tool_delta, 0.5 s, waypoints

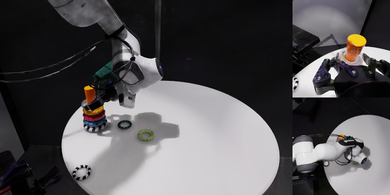R -237 418 712, -82 53 22, 26 1 97, 82. Camera 537, 0 48 88, 100 1 0

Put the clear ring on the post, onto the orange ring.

R500500499500500500506
